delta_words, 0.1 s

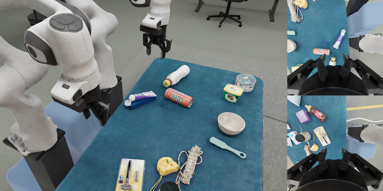R -154 505 511, 3 99 11, -87 -3 49, 55. L 58 515 948, -4 100 -2, -85 -2 52, 64. Camera 796, 0 63 78, 100 0 0

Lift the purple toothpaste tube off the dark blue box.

R right 23 down 25 away 6 tipaway 8 tipright 5 close 41 L left 22 down 44 near 7 tipnear 4 cw 8 tipleft 3 open 1
